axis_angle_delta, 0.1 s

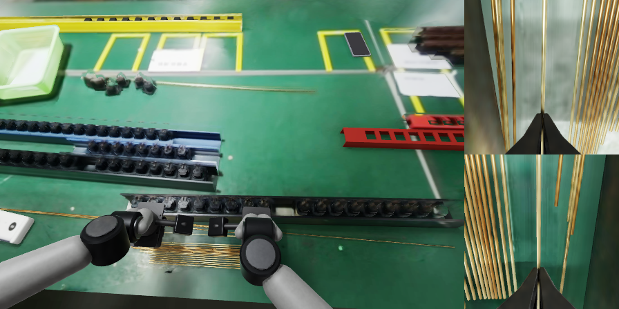R 439 -145 25, 2 0 -100, 100 -1 2, 1. L 441 110 27, 2 1 -100, -100 0 -2, 1. Camera 307 -123 662, 51 7 -86, 5 -100 -5

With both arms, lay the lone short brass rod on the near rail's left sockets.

right position: -0.2 -0.2 0.0; rotation: -0.21 0.90 -0.37 0.8; gripper: 0.0
left position: -0.2 -0.2 -0.1; rotation: -0.26 0.93 -0.27 0.4; gripper: 0.0
